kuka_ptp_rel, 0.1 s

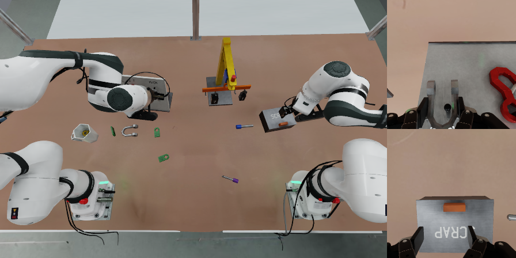R joints -100 58 106 -161 -67 113 -129, 328 -453 122, 1 -3 -100, -18 98 -3, 68. L joints -88 -13 49 -149 75 153 85, 411 217 188, 55 -6 -83, 12 99 1, 47. Camera -53 19 935, 36 1 -93, -1 -100 -1

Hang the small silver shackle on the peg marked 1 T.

R: GRIP(67.9)
L: PTP_REL {A1 0.02, A2 -0.94, A3 -0.51, A4 -0.54, A5 0.04, A6 -0.85, A7 -0.21}
L: GRIP(7.4)
